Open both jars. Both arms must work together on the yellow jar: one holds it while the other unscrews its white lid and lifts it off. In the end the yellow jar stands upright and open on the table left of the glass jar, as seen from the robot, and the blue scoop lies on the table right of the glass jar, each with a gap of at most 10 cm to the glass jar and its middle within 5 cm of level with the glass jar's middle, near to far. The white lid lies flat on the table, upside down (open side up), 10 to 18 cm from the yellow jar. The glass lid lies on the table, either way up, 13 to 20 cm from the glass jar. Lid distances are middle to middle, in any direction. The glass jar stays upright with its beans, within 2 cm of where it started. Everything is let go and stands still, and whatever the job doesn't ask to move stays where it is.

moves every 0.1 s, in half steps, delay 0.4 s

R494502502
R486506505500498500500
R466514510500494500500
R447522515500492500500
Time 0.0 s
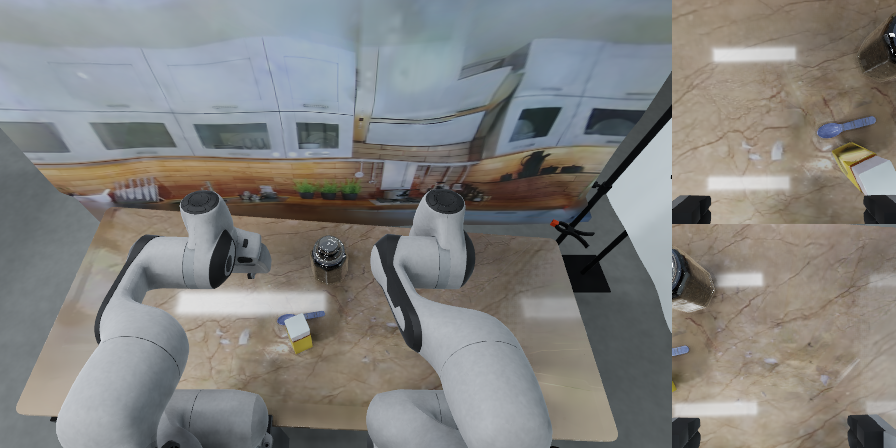C555 R548715365499600501600501498078e545632249 L436717364498600498600502498078e434632250

R427532522500490500500 L500506504498498498500
R413542526498490500500 L501512510494494496500
R409548527498488500500 L503528524486488491500
R407550527496488500500 L506544538475480487500
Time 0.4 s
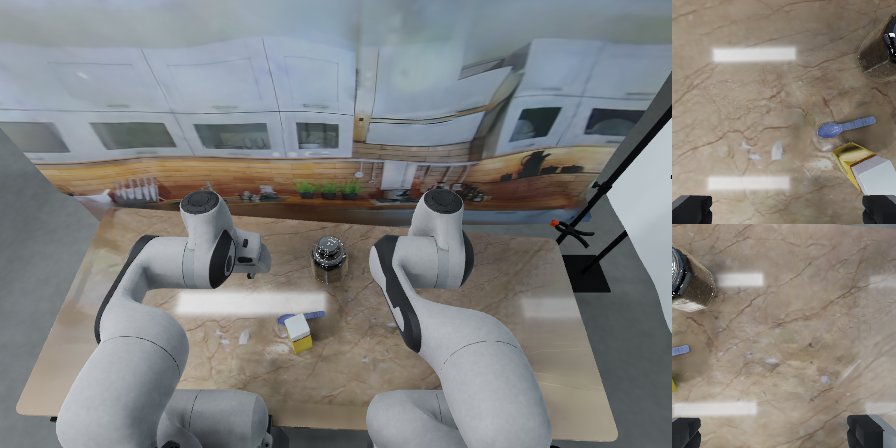C555 R545715365500600501600500500078e545631249 L436717364498600498600502498078e434631250

R407550523496490502500 L507562554467472482500
R407548521496490502500 L507572566459468480500
R407546515498490502500 L506580574455466478500
R406546511498490502500 L506582576453464476500
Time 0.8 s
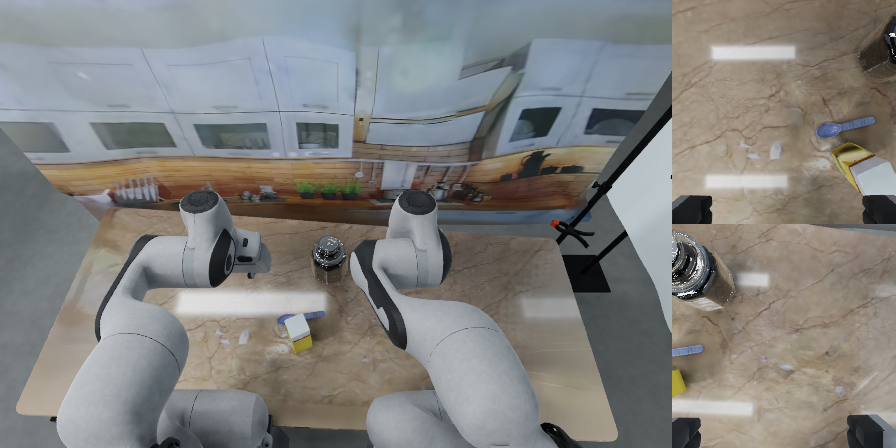C555 R533720368500600502600499507078e546630254 L437719365501600496600499501078e434630255

R406548505498490502500 L506582578451464476500
R406548501498490502500 L506580578451464476500
R406548497496488502500 L508578578453466478500
R408548493496488502500 L508578578453466478500
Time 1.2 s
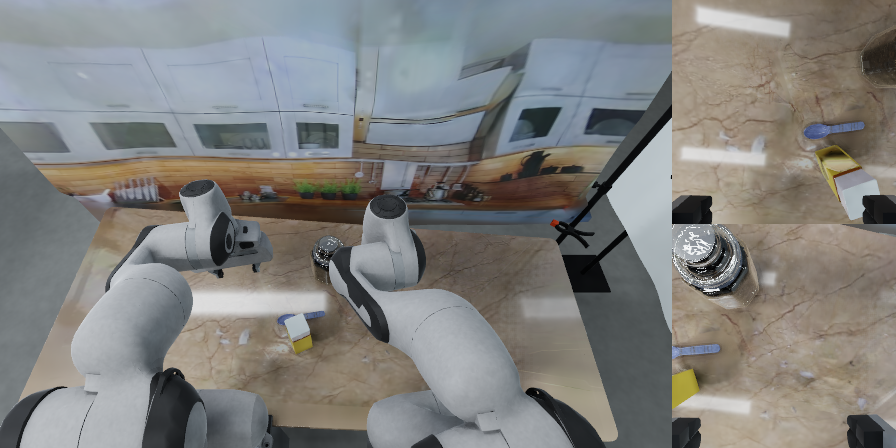C555 R521725369500600502599500514078e545627261 L438728373513597481598490517078e433626275

R407548487496490502500 L508576576453466478500
R407548485498490502500 L508576576453466476500
R409548479498490502500 L508576578453466476500
R411548475498490502500 L506578578455466476500
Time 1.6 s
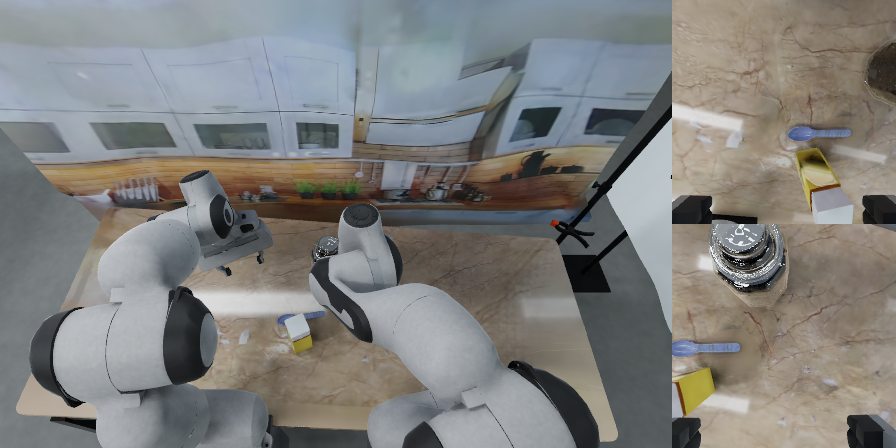C555 R508731368500600502598499522078e544626267 L439738382529589465592484536078e432627300

R412548466496490502500 L506578578455466476500
R414548462496490502500 L508578578455466476500
R416546458496490502500 L508578578455468474500
R420546454498490502500 L508578578455468474500
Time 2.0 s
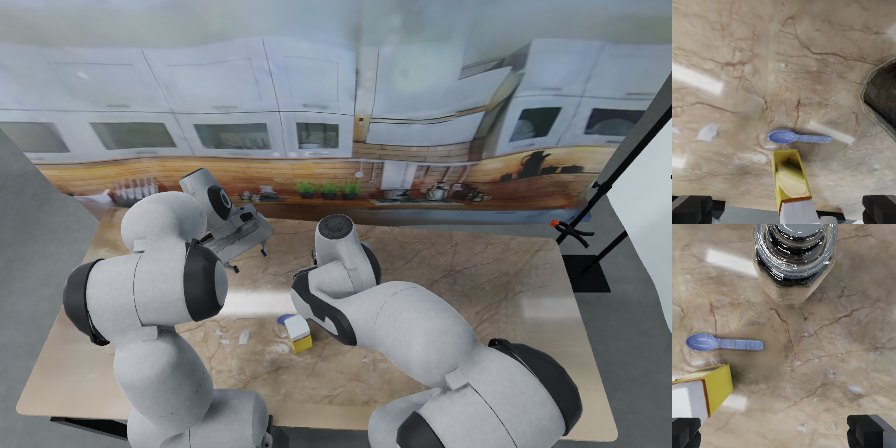C555 R496737364501600502596499528078e542625272 L440748391545577454583484554078e431634321

R426544454498490502500 L508574576457470476500
R434542455498492502500 L508566570461472478500
R444540461496494502500 L507556562467476480500
R456538470 L507544552471480483500
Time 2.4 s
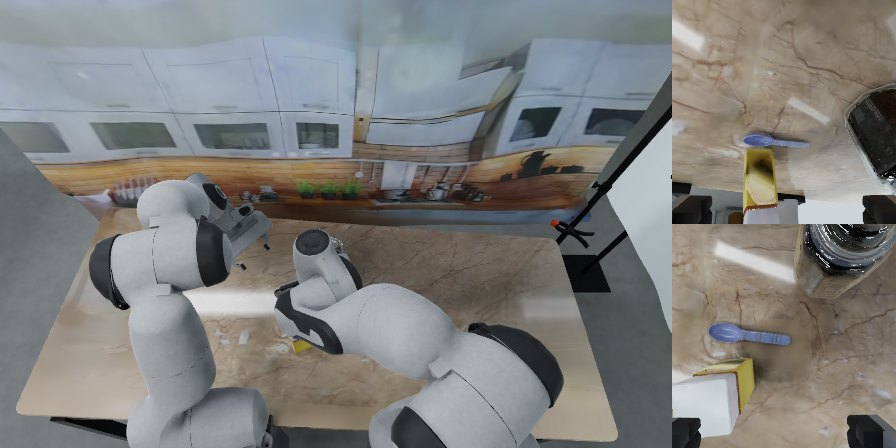C555 R485742358501600501594499535078e540625276 L442758400561561450571487570078e427646338

R467536478496498502500 L506534544477484485500
R473534483 L506526538479488487500
R475532485 L506520532483490489500
R477528487 L505516528483490489500
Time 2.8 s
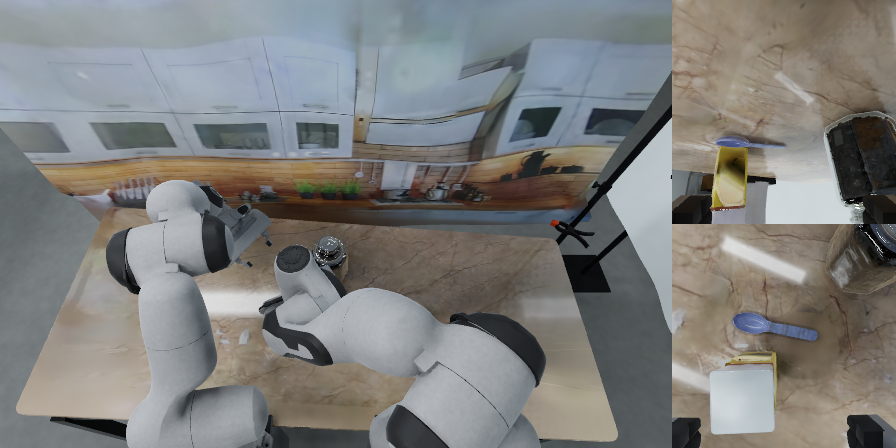C555 R477746352501600501592499540078e537625279 L442767408572548450560493580078e423659349

R479526489498500502500 L505514524486492491500
R484526491 L505514522488492491500
R486528495 L505514522488492491500
R490528495 L505512520488492491500
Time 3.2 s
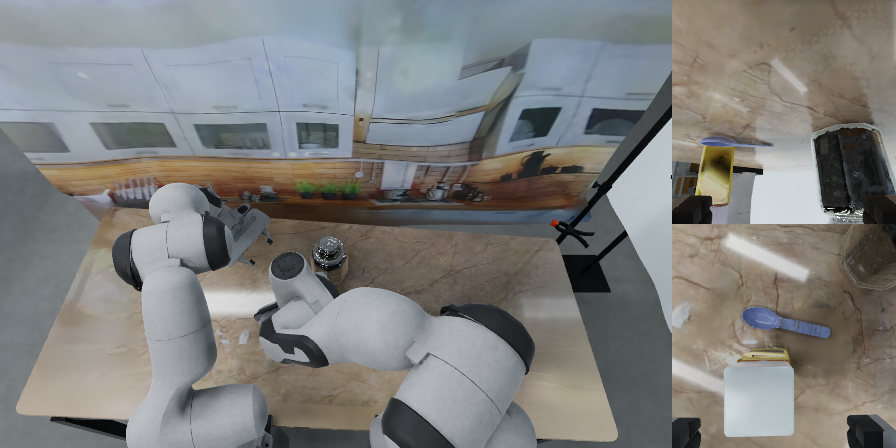C555 R475749350501600500591499541078e536625282 L443771411576542451555497583078e421666353

R492524496 L505510516490494491500
R492520496 L503506512492496492500
R494516496 L503502510494496494500
R494512498 L502500508494498494500
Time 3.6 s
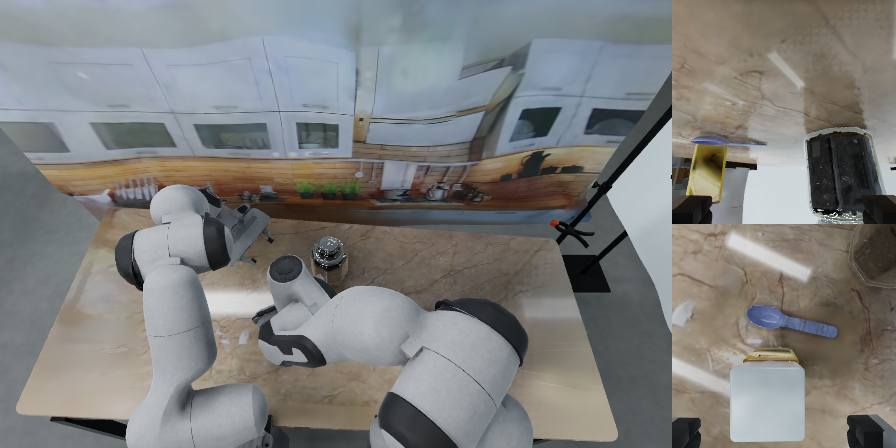C555 R474751349500600500591500541078e535625284 L443772413579538452553499585078e420670355

R494512498 L504498508494498494500
R494512498 L504500506494498494500
R494512498 L502502506496498496500
R496508498 L500504504
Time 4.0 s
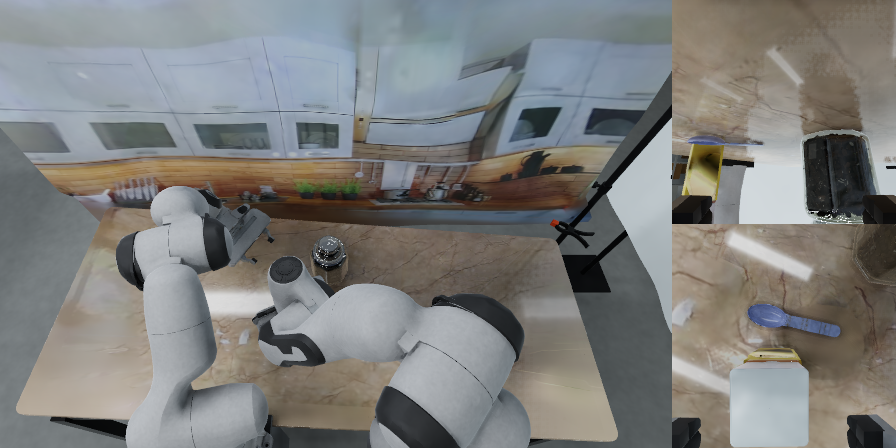C555 R473752349500600500591500541078e534625285 L443773414579537452552499585078e419672356

R498506500
hold
hold
R500496502
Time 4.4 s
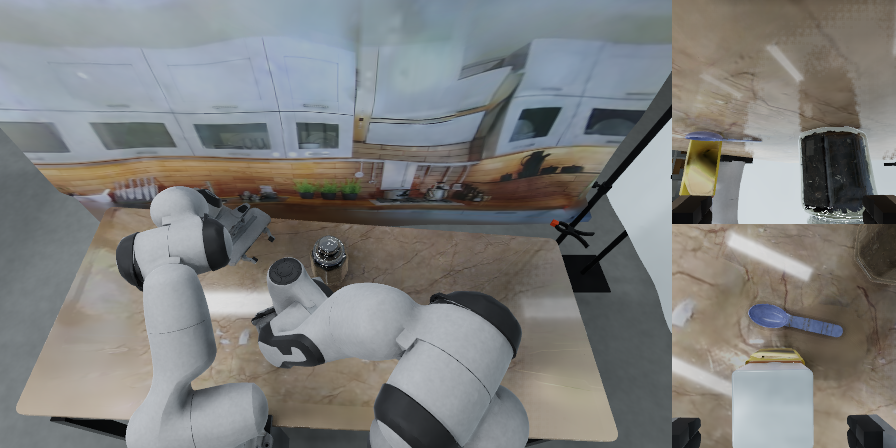C555 R473753349500600500591500541078e534625286 L443773415580535452552500586078e419673356

R500496502
hold
hold
hold
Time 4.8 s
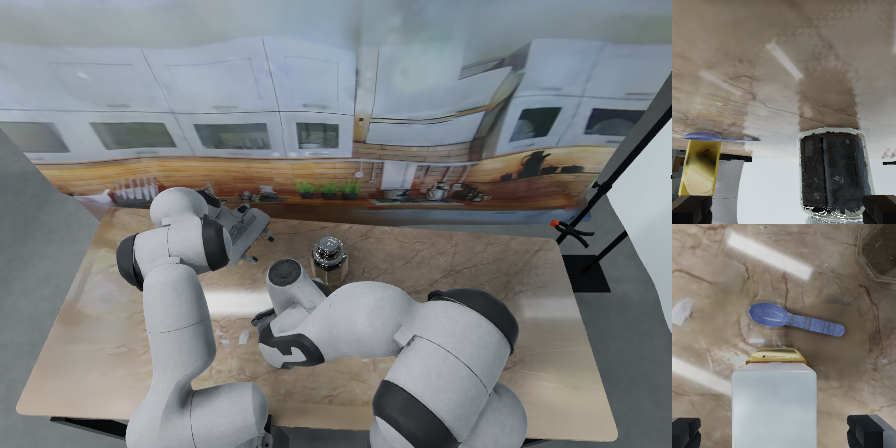C555 R472754349500600500591500541078e533625287 L443773415581534452551500586078e418674357

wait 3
R502504500
R502510500
R502526500
R500542500
R500554500
R500562498
R500556498
R500544496
R500528498
R498516498
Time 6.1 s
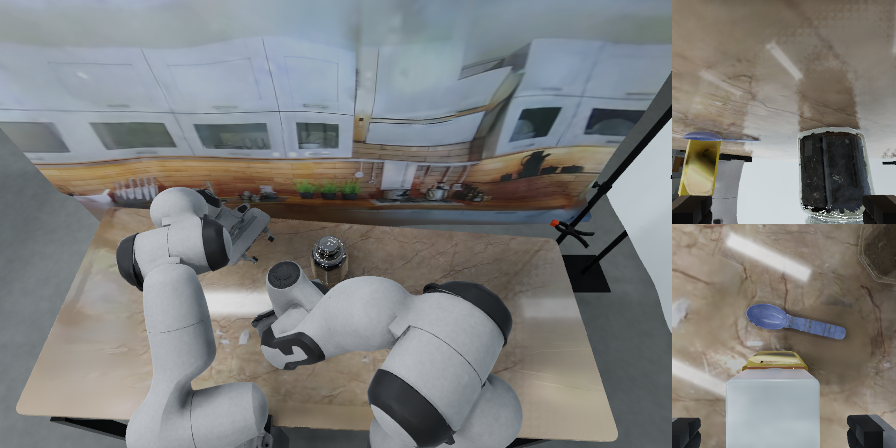C555 R472759349500600501591499541078e532626292 L443773415581534452551500586078e418674357

R498508500
R498506500
R498506500
R498506500
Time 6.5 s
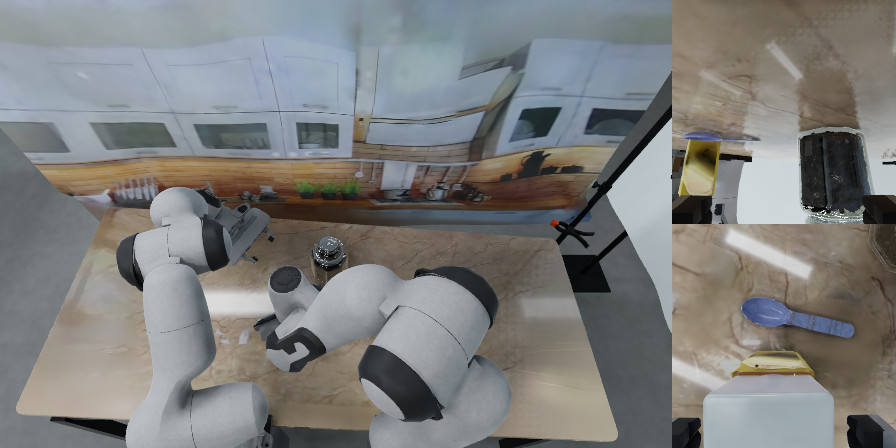C555 R473763349501600499591500541078e530627297 L443773415581534452551500586078e418674357

R500506500500502500460
R500506500500500500460
R500504500500500500460
R500502498500500500460
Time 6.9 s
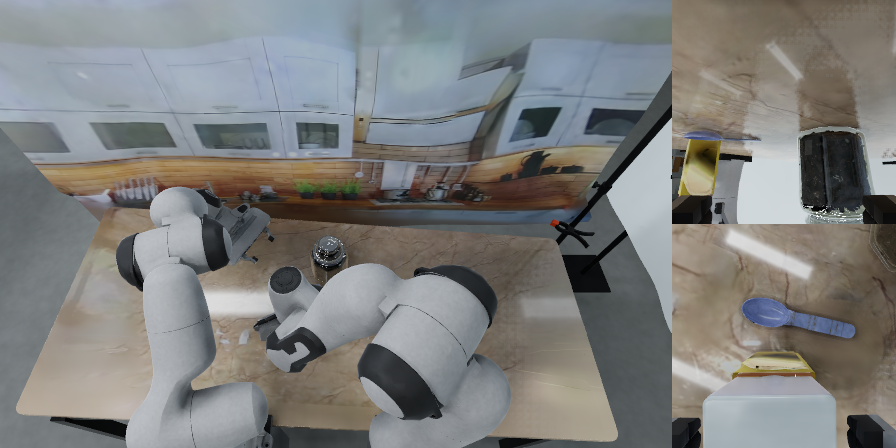C555 R472763349500600500591500541078e530627297 L443773415581534452551500586078e418673357

R500502498500500500460
R502502498500500500460
R502496500
R502490498
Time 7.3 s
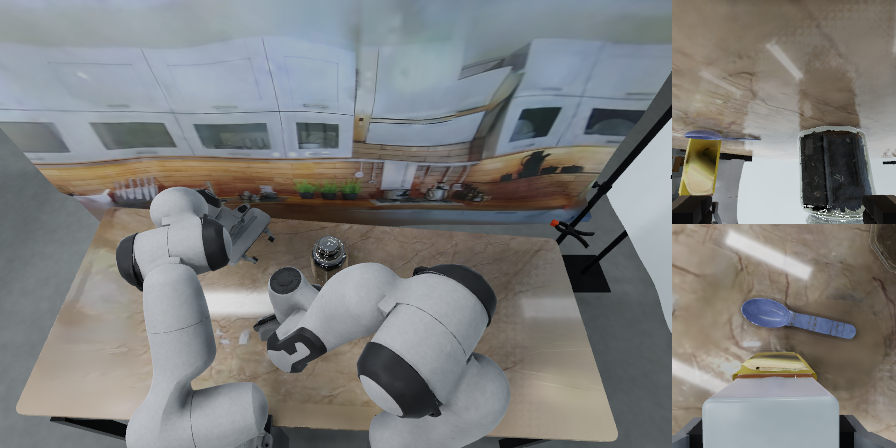C555 R472764349500600500591500541053e530627298 L443773415581534452551500586078e418673356

R502472498
R502456498
R502450498
R502446498
R502454498
R504462496
R504470494
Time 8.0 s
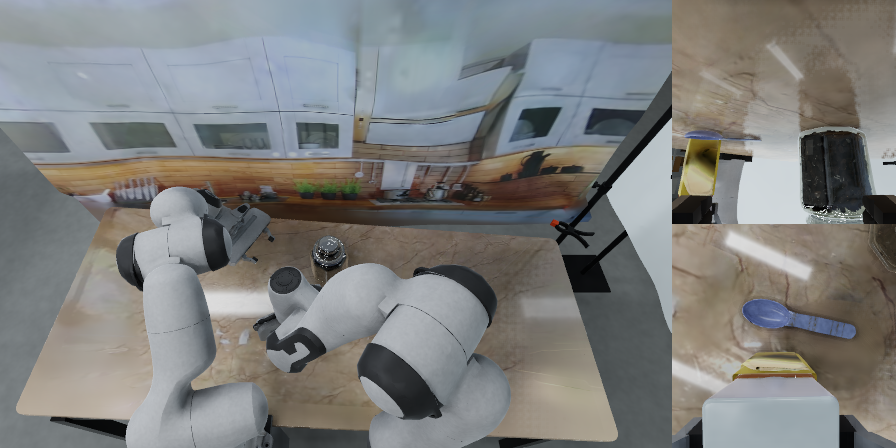C555 R472762349500600500592500540053e530627296 L443773415581534452551501586078e418673356

R502476492
R502478492
R502478492
R502480494
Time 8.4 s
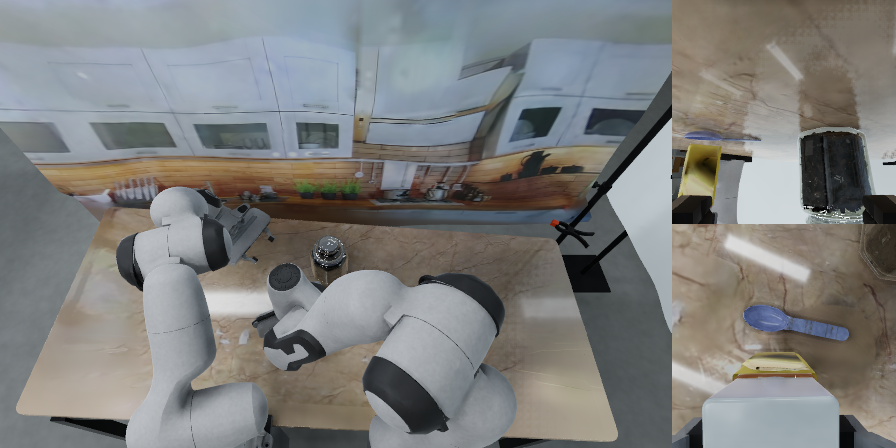C555 R472759350500600501592499539053e531626293 L443773415581534452551500586078e418673356

R500484496
R500490498
hold
hold
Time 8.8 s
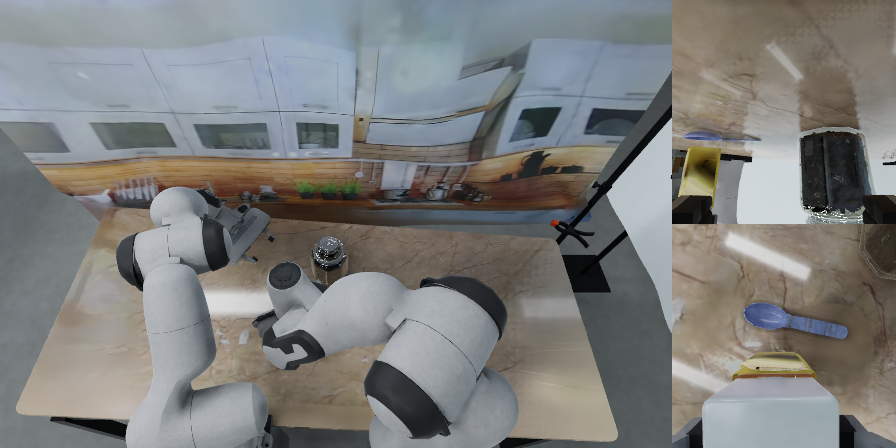C555 R472758349500600500591500540053e532626291 L443773415581534452551500586078e418673356

R504506500
R504506500
R502506500
R502506500
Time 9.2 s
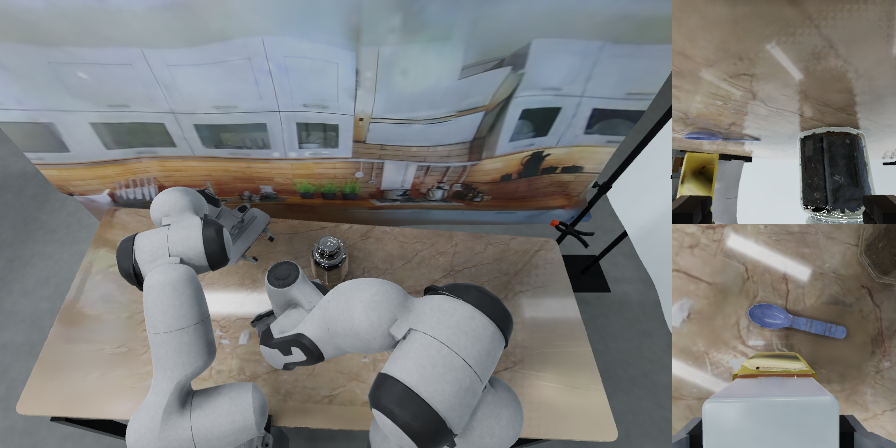C555 R472756349500600501591500541053e532626289 L443773415581534452551500586078e418673356

R500504502
hold
hold
R498504500
R496504500
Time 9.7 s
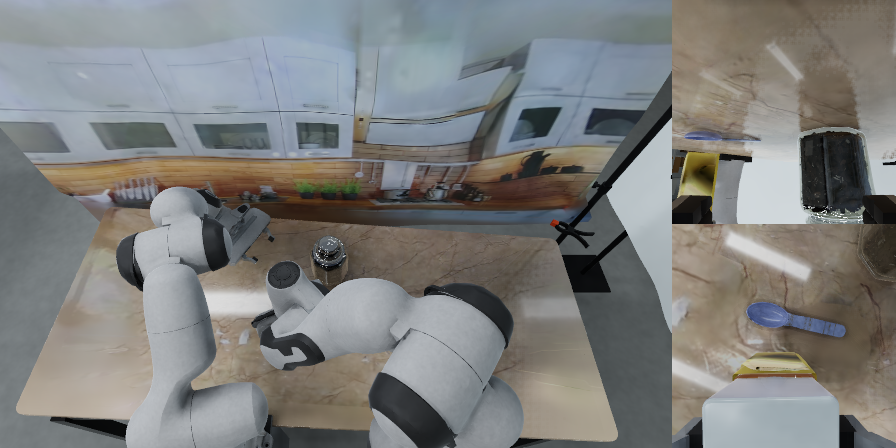C555 R473756349501600500591499541053e533626289 L443773415581534452551500586078e418673356

R494496508500504502490
R493488516500508502490
R486472541500518502490
R477456561500526502490
R472456580500536500490
R469460592500544498490
R469476600498546496490
R469492604498546496490
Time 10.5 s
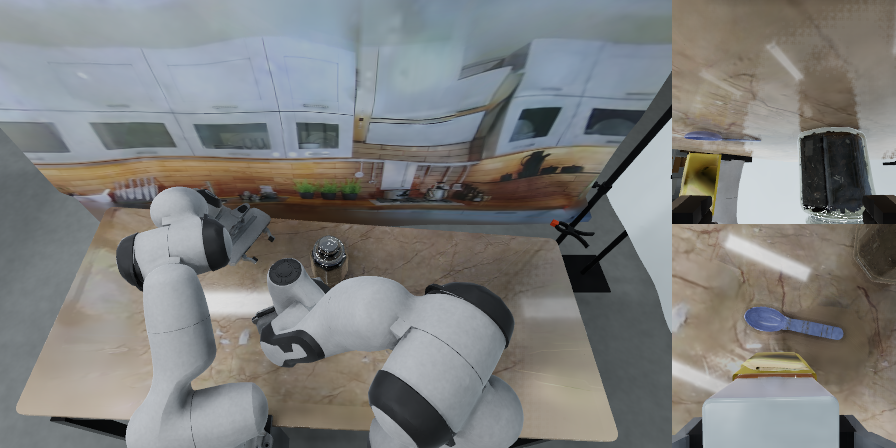C555 R472754352499600501593501537053e533626290 L443773415581534452551500586078e418673356

R469504606498546496490
R469512606498548496490
R467516606498548496490
R467518606498548496490
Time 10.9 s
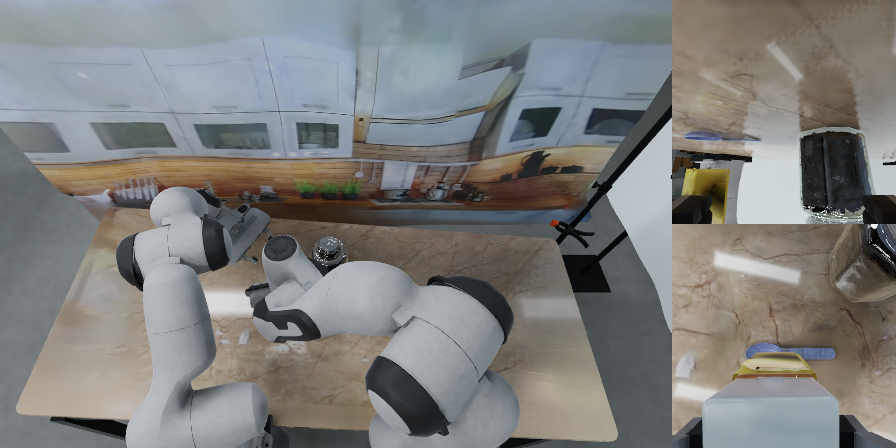C555 R468749363498600501598502519053e532626294 L443773415581534452551500586078e418673356

R465520608498546496490
R465520608498546494490
R465522608500546494490
R463524606500546494490
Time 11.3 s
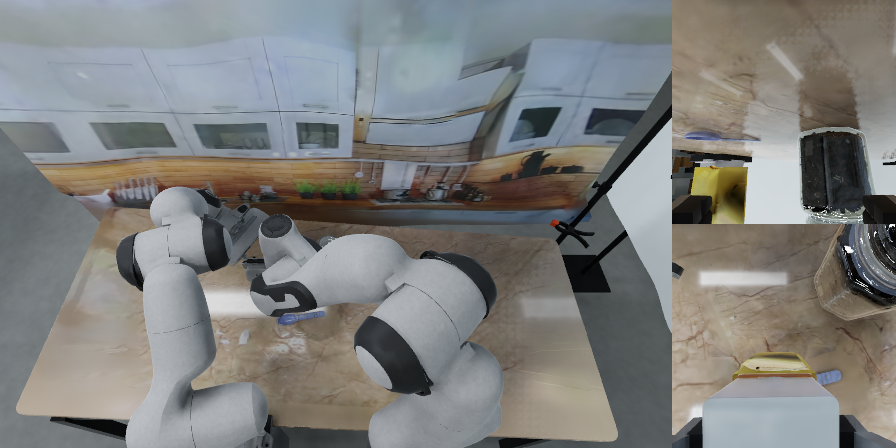C555 R464750378498600501600502494053e529630307 L443773415581534452551500586078e418673356

R463526598500544496490
R466524588500540496490
R472520578502534494490
R477520563502526494490
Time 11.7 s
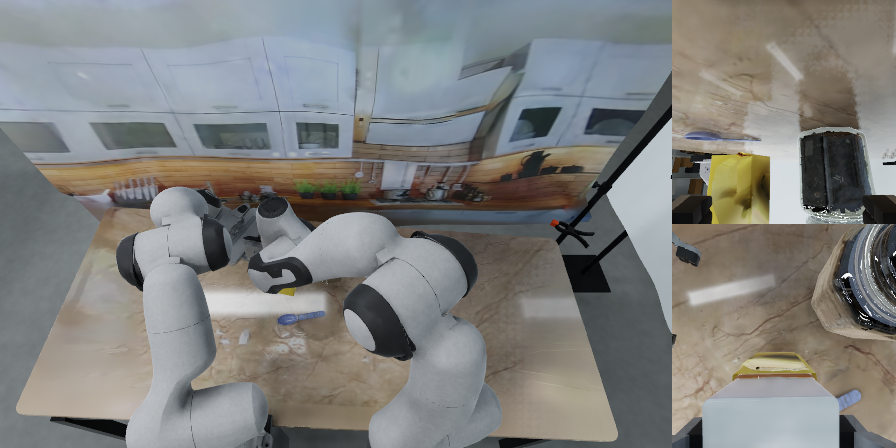C555 R462753390498600500597502475053e527635318 L443773415581534452551500586078e418673356

R481518551502520494490
R484514539502516494490
R488510533504514494490
R490506531504512494490
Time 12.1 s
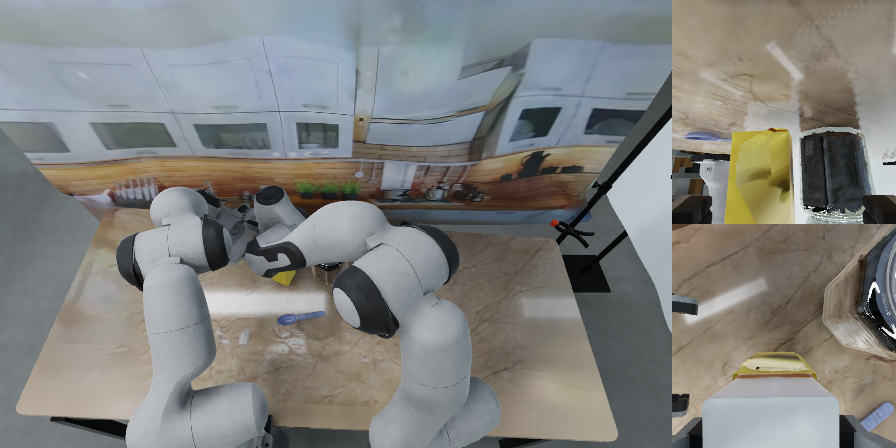C555 R458758401498600499591502458053e523641327 L443773415581534452551500586078e418673356

R491502526504510496490
R493502522504508496490
R495504518504506496490
R495504516504506496490
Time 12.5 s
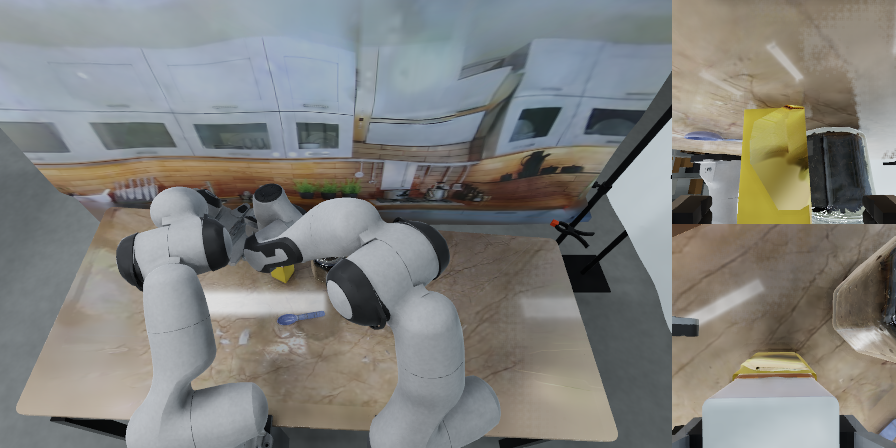C555 R456762406498600498588501452053e521645331 L443773415581534452551500586078e418673356

R495500514504506496490
R497500514504504496490
R497500514504504496490
R497500514504504496490
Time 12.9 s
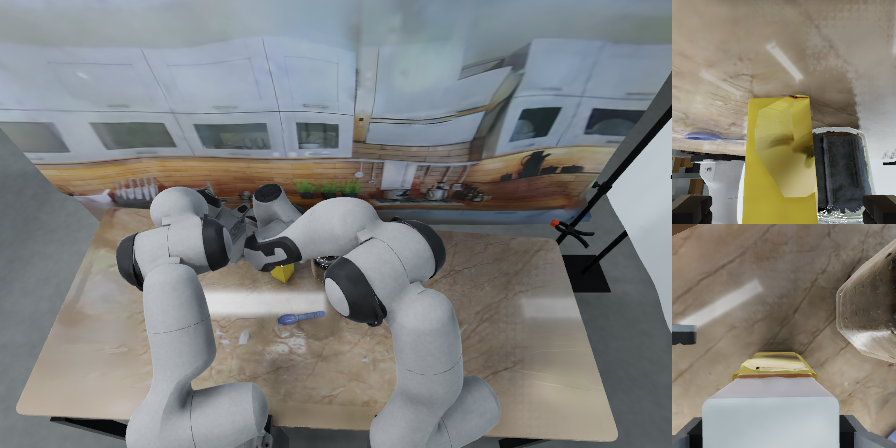C555 R456764407498600498587501451053e520647333 L443773415581534452551500586078e418673356

R497500514504504496490
R497500514504504496490
R497500512504504496490
R498500508
hold
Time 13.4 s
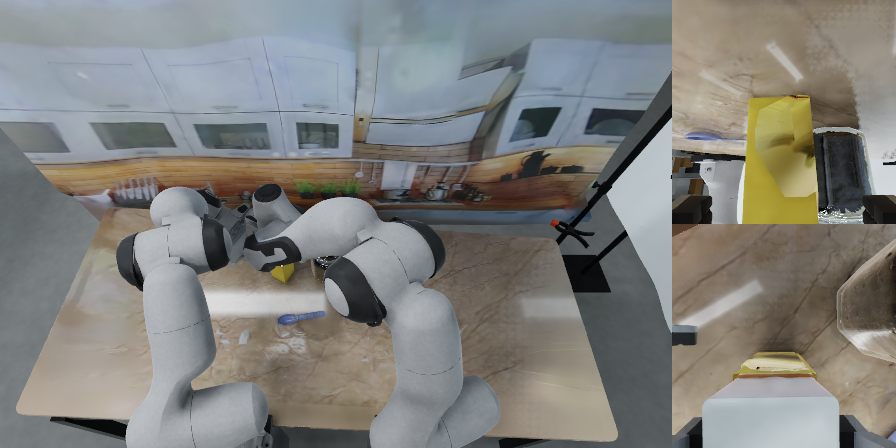C555 R456764407498600498587501450053e520647333 L443773415581534452551500586078e418673356

hold
hold
hold
hold
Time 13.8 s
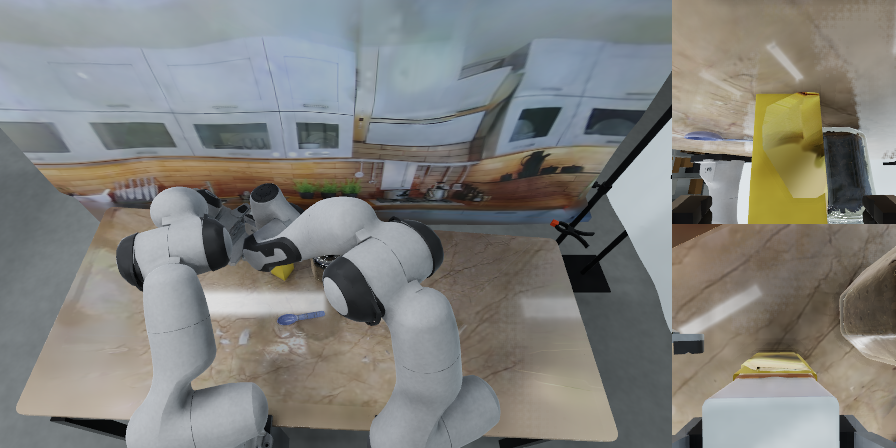C555 R455764408500600500586500449053e519647333 L443773415581534452551500586078e418673356

L508502496
L514506493
L533514484
L549520475
L560522469
L566522465
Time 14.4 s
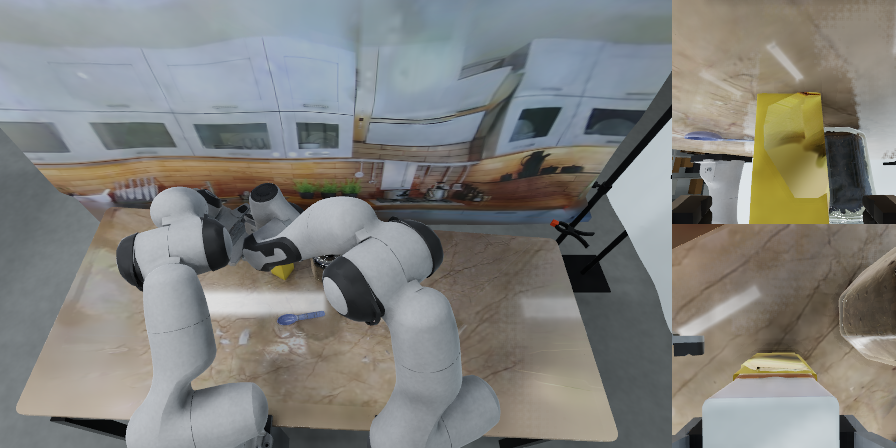C555 R455764408500600500586500449053e519648333 L443773415580534452551500586078e419673356

L553514471
L539506480500494498500
L522498491500494496500
L510492499500492496500
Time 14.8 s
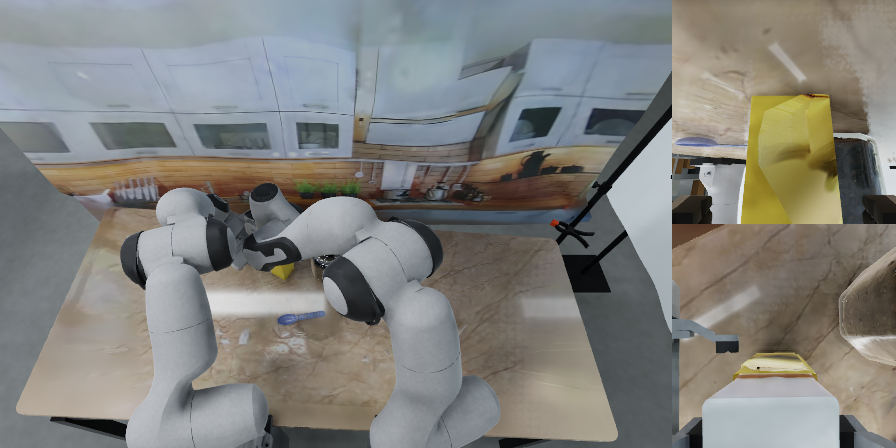C555 R455764408500600500586500449053e519648333 L449777411579535450553501585078e421673357

L504492504500492496500
L502492504502492498500
L502494504500494498478
L502494504500494498478
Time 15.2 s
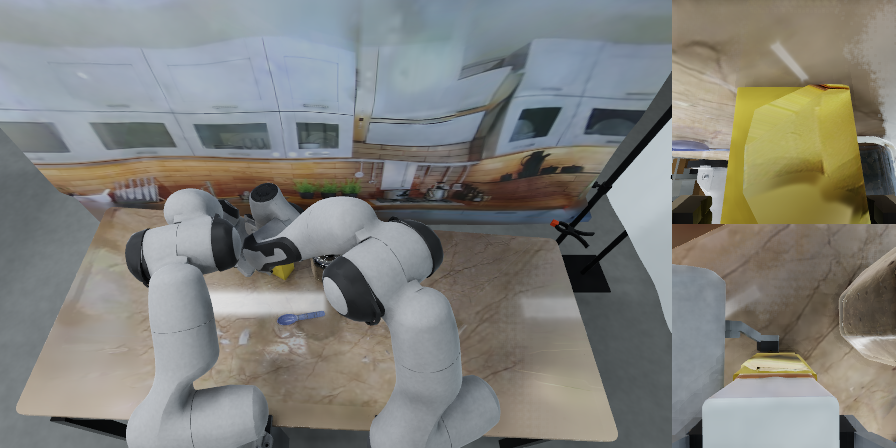C555 R455764409500600500586500449053e519648333 L455779408579535449554501584078e423671356

L502494504500494498492
L500496502
hold
hold
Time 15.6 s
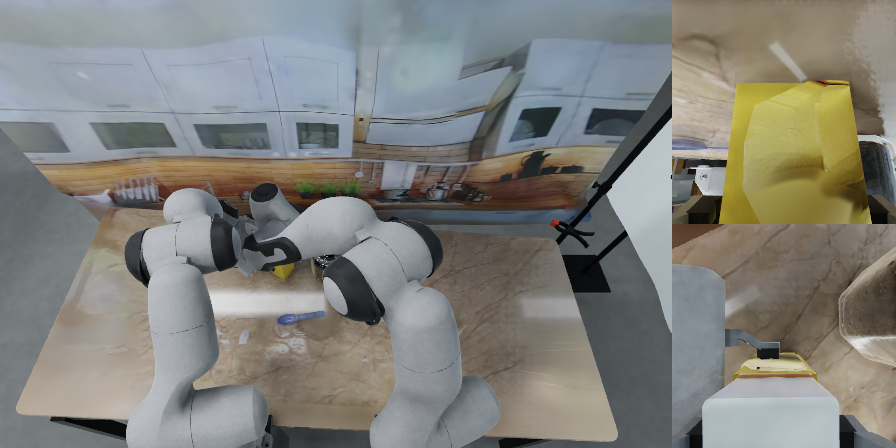C555 R455764409500600500586500449053e519648334 L456779408580535451553501585053e423671356

L500500500500500500460
L500500500500500500460
L500502500500500500460
L500502500500500500460
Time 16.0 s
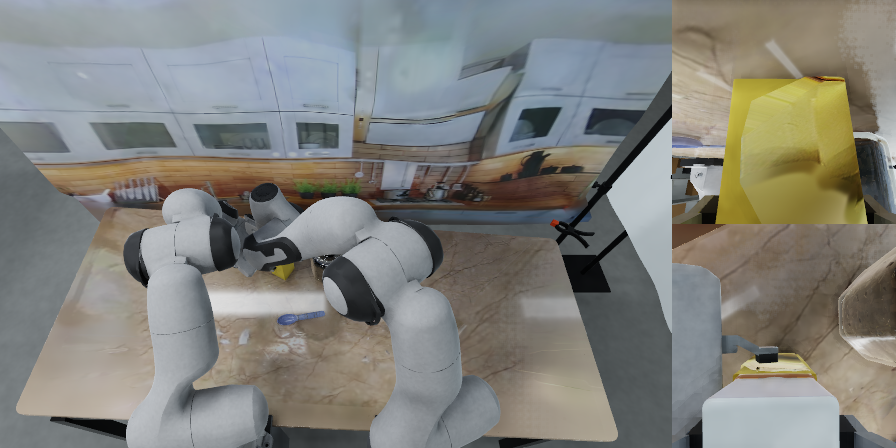C555 R455764409500600500586500449053e519648333 L456778408581534452551500586054e423670356

L500502500500500500460
R500498498500474500490
R500498498500448500490
R500498498500406500490
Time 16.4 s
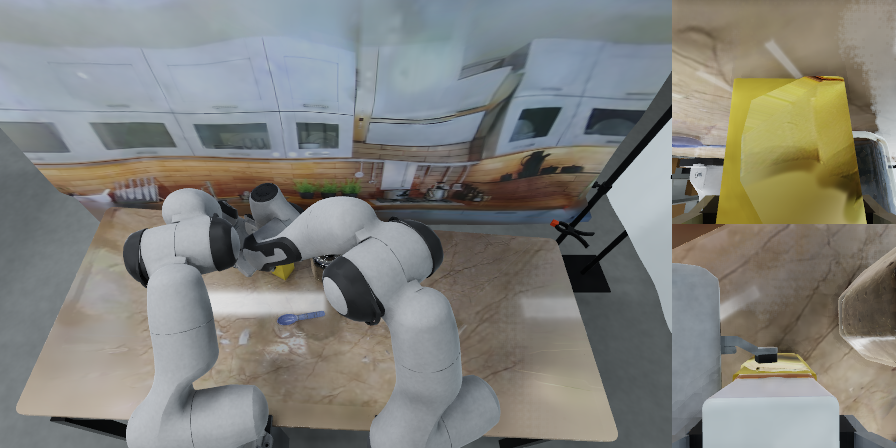C555 R455764409500600500586500449053e519648333 L456778408581534452551500586053e423670356

R500496498498374502490
R500496498498354502490
R500496498496344502490
R500494498498354500490
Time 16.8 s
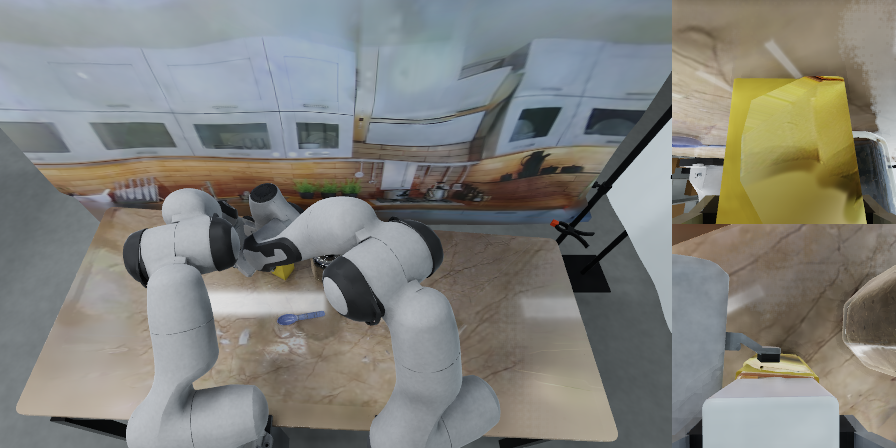C555 R455764409501600501594499467053e520648334 L456778408581534452550500586053e423670356

R500494498498366500490
R500494500498386500490
R500494500496402500490
R502492500496418500490
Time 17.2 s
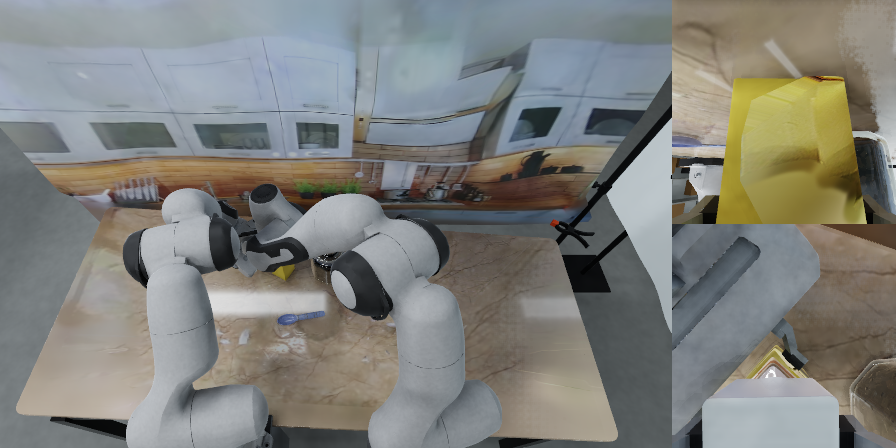C555 R455764408500600501592499540053e523648336 L456778408581534452551500586053e423670356

R502492500496428500490
R502492500496434500490
R502492500496436500490
R502492502496438500490
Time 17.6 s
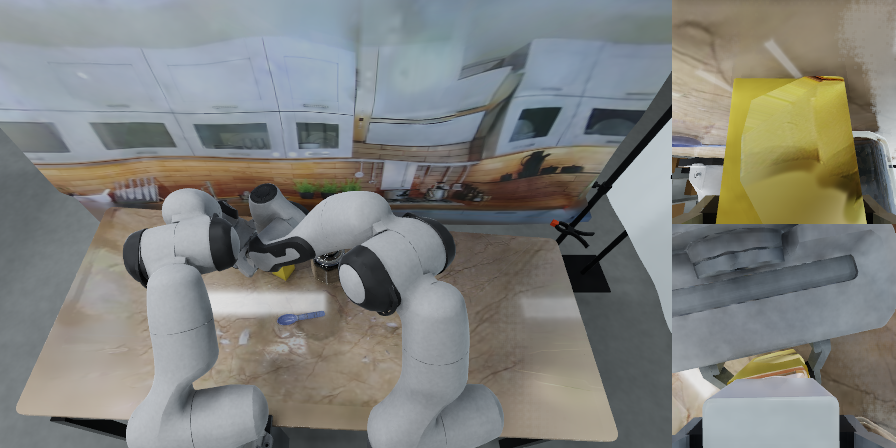C555 R455763408500600502563499578053e526648337 L456778408581534452551500586053e423670356

R502494502496438500490
R502492502496440500490
R502492502496440500490
R502488502496440500490
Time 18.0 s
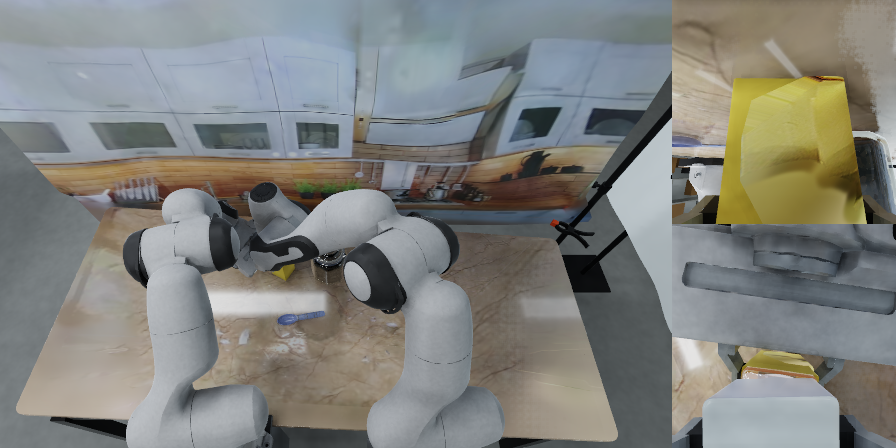C555 R455762408500600501534499594053e528648338 L456778408581534452551500586053e423670356

R502484502496440500490
R502476502496456500490
R502472502496474500490
R502470502496486498490
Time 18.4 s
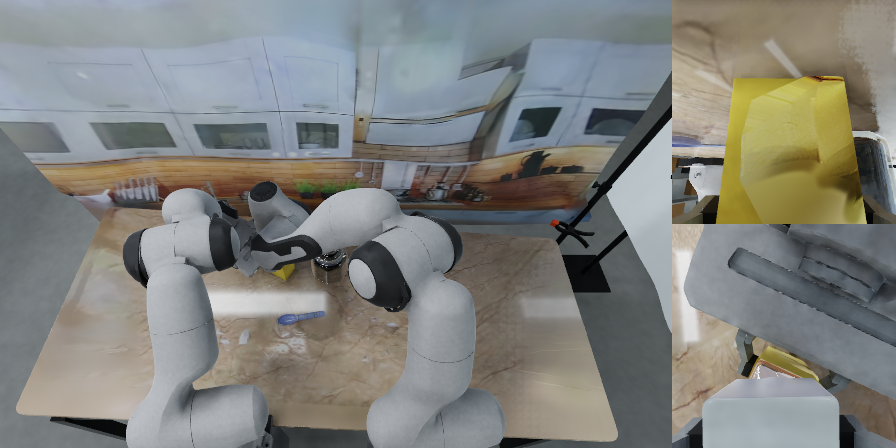C555 R455760408500600501501499600053e530648338 L456778408581534452551500586053e423670356

R504468502498492498490
R504468502498494500490
R502466504 L506502498
R500464502 L508502496
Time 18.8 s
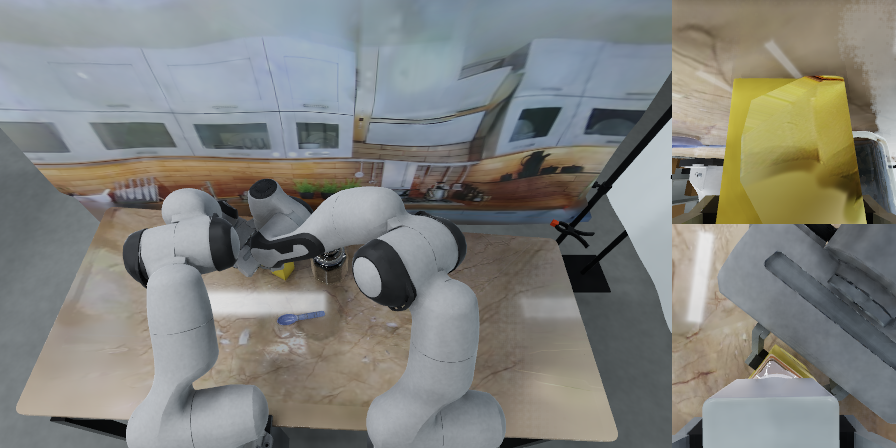C555 R455758408500600501485499599053e531648338 L455778408581535452551500586053e423670356

R500462502 L510502495
R498466500 L508502496
R498472500 L508502496
R496478500 L508502496
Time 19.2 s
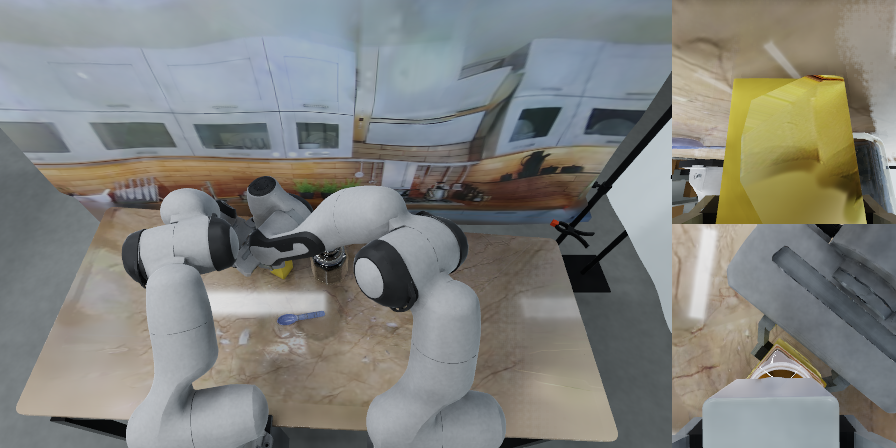C555 R456756408501600501483500599053e532647338 L455778409581535453550500586053e423670356

R496480498 L508502496
R498484500 L506502498
R498488500 L504502498
R498494500
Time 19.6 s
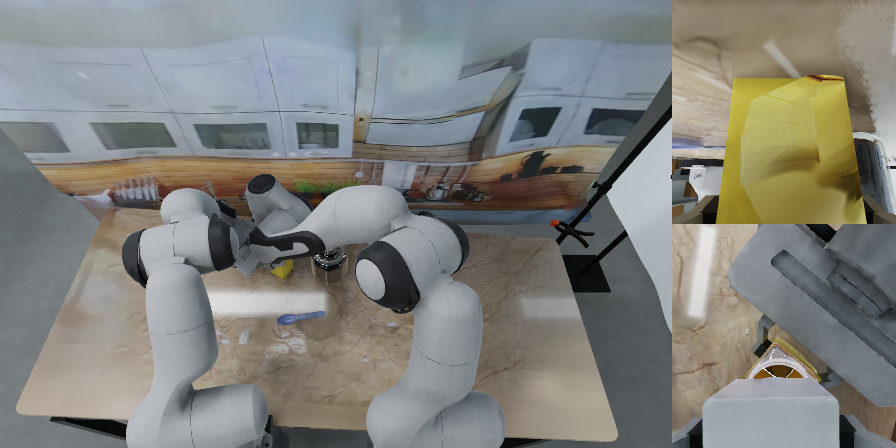C555 R456754408501600501483499599053e532646337 L455778409581535453550500586053e423670356

hold
hold
hold
hold
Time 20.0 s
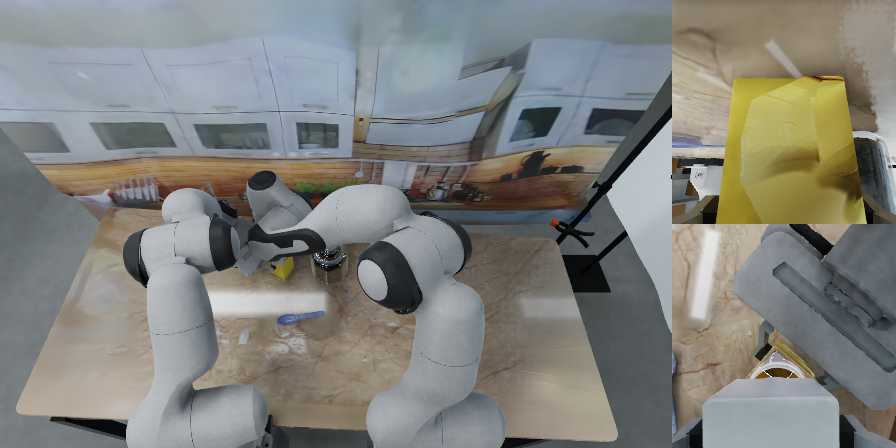C555 R456752408500600500482500598053e533646336 L456778408581534452551500586053e423670356

R504498496498502502490 L500500500500500500526
R507492490494504506490 L500500500500500500526
R519480477487510515490 L494498502500500500525
R530468464479514521490 L486492509500500500506
R546456452475518527490 L465478524
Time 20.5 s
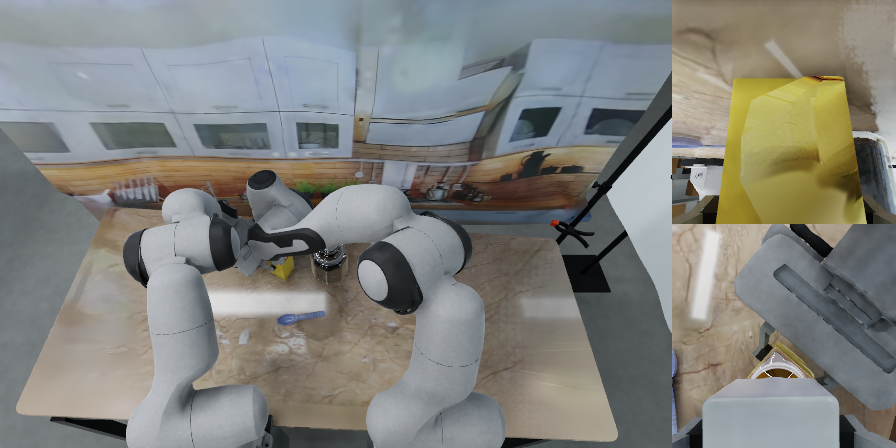C555 R455752408500600500482500598053e534645336 L456778408581534452551500586053e423670356

R555448445472520531490 L446466537
R557450441473520529490 L432444542502498498500
R555454441475520527490 L424426540504496496500
R545466450481516519490 L434426531502496496500
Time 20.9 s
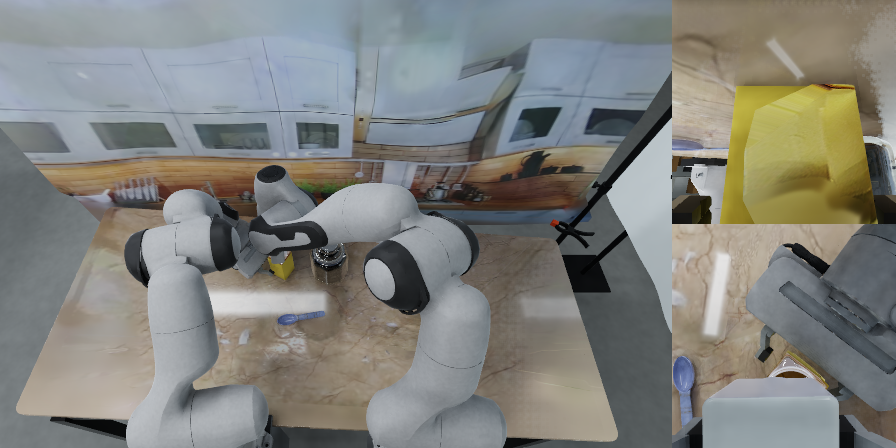C555 R457748405488599489488510599053e538643334 L456780408581534452551501586078e422671356

R542474452483516517490 L455412514504492496500
R538476454483514517490 L476396497506490494500
R538476454483516519490 L493380486508488494500
R532486466489512511490 L501394484508488494500
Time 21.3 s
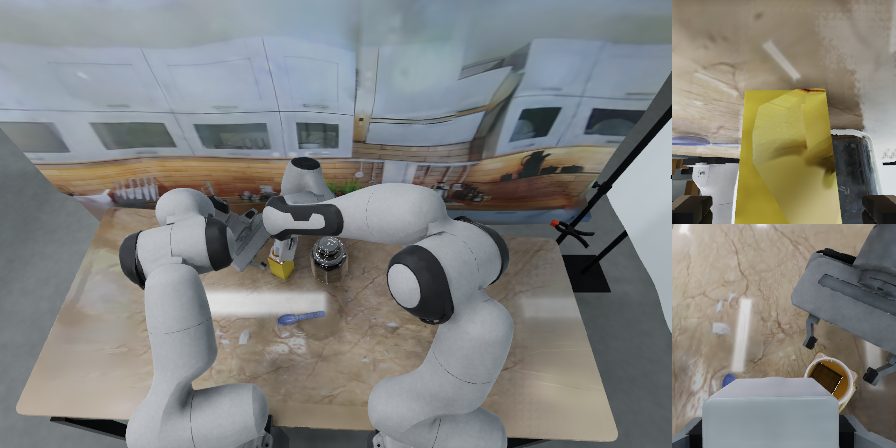C555 R462740399471593477495522597053e545639328 L448775413582534454550499587078e420671356

R534488468489512511490 L510392469510484491500
R534488464485512513490 L518392457511480489500
R536486458483514517490 L521390447513478487500
R533492470489512511490 L514414455513482489500
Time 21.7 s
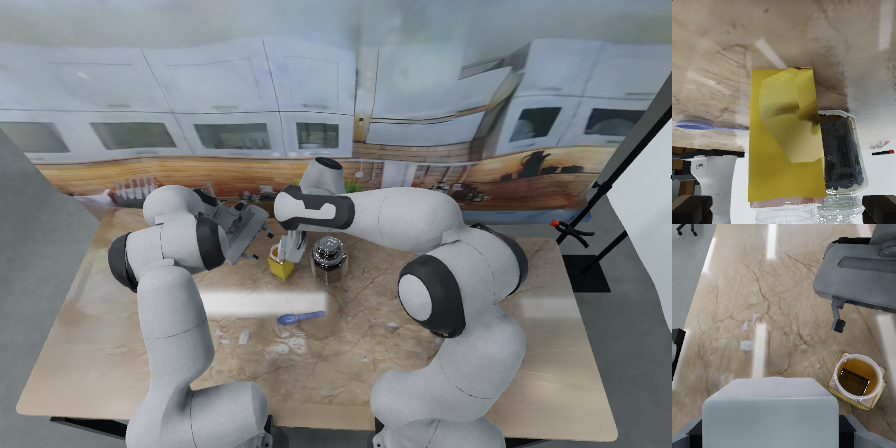C555 R467734393457585470499533594053e548634321 L444764415584533458547495588078e418665352

R538494466485514513490 L521424443517478489500
R542492458479518519490 L531430432519474487500
R536496462483514515490 L527444439517478489500
R546500460481518517490 L532454428519476489500
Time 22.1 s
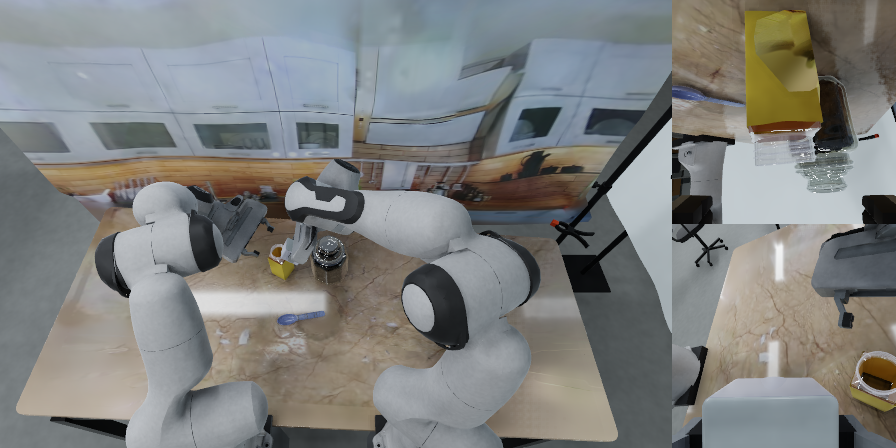C555 R470731389448578465500541591053e549632317 L447754411588530463541491591078e419657346

R548502453477520521490 L536462422521474489500
R549508445471522526490 L544468414521472487500
R555514445469524528490 L545472406523470487500
R553524445469524528490 L545474404523470487500
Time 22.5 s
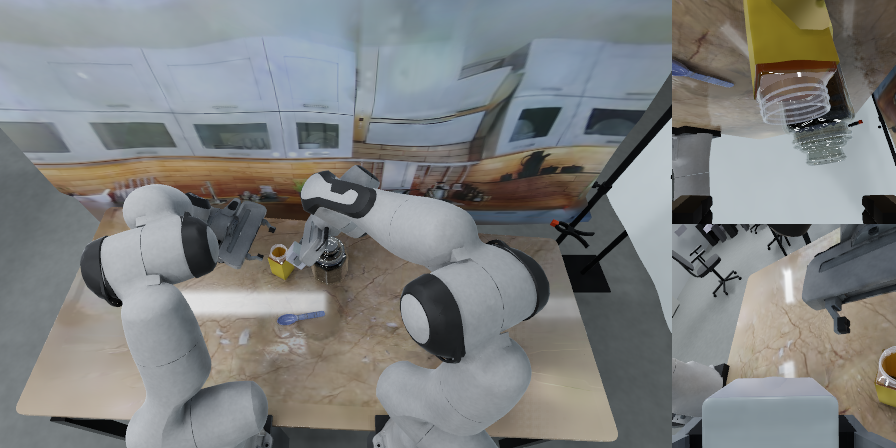C555 R474728384436566461502551586053e548629311 L452747404593526474532483593078e421647338

R551528447467524530490 L545474404523468487500
R546538452466526532490 L543474404523468489500
R542542456466526534490 L543474406523470489500
R536552462464526538490 L541476406523470489500
